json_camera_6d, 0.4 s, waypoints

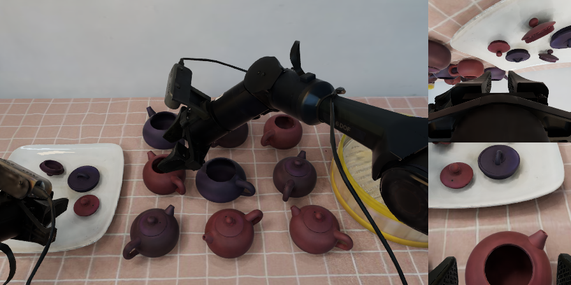R -80 15 621, -73 45 51, 3 -73 69, 63. L -254 94 559, 39 -11 91, -88 -35 33, 24. Camera 554, -1 -69 -73
{"right": {"position": [-0.080, 0.015, 0.621], "rotation": [-0.679, -0.520, -0.518, 0.032, -0.726, 0.687], "gripper": 0.063}, "left": {"position": [-0.254, 0.094, 0.559], "rotation": [-0.282, 0.930, 0.236, -0.878, -0.350, 0.328], "gripper": 0.024}}

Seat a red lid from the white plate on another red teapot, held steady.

{"right": {"position": [-0.079, 0.014, 0.621], "rotation": [-0.681, -0.520, -0.516, 0.035, -0.726, 0.686], "gripper": 0.064}, "left": {"position": [-0.234, 0.104, 0.621], "rotation": [-0.281, 0.931, 0.232, -0.878, -0.347, 0.329], "gripper": 0.024}}
